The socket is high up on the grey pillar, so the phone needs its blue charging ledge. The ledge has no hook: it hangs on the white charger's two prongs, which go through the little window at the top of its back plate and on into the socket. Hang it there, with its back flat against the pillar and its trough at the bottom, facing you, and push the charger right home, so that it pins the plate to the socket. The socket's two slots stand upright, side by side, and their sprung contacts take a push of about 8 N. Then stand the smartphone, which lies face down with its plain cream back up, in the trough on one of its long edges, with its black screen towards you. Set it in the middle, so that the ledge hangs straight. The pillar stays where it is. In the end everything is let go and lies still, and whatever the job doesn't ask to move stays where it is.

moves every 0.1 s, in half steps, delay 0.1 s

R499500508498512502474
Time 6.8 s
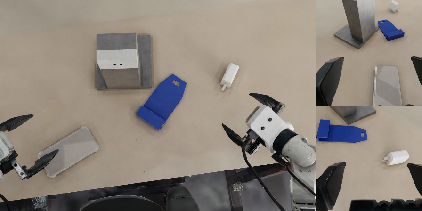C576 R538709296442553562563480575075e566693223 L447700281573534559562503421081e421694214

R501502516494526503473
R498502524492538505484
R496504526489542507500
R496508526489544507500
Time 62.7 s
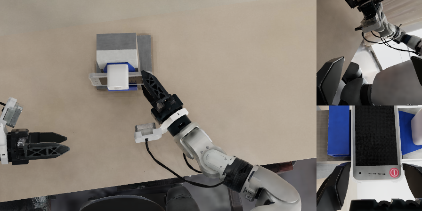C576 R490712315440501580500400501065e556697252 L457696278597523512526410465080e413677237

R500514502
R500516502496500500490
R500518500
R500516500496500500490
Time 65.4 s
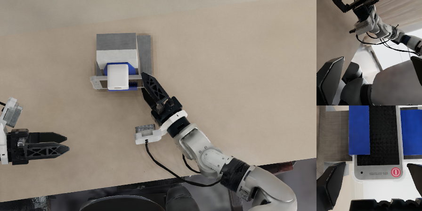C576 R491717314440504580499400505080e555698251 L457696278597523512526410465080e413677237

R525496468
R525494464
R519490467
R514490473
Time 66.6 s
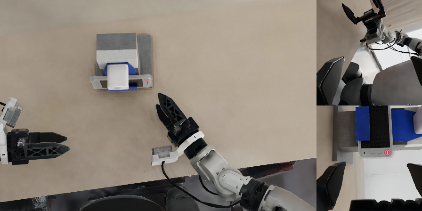C576 R499717303440505580500400505080e563694243 L457696278597523512526410465080e413677237

R502498494
hold
hold
hold
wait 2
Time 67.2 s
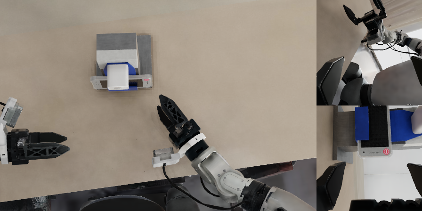C576 R499717302440504580500400505080e563694242 L457696278597523512526410465080e413677237

hold
hold
hold
hold
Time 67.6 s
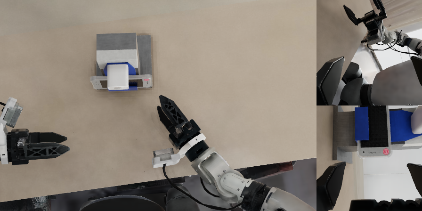C576 R499717302440504580500400505080e563694242 L457696278597523512526410465080e413677237

hold
hold
hold
hold
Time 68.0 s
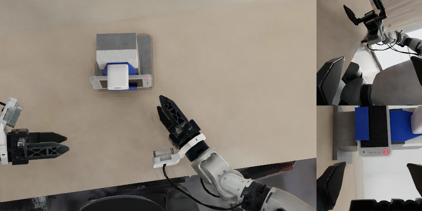C576 R499717302440504580500400505080e563694242 L457696278597523512526410465080e413677237

done
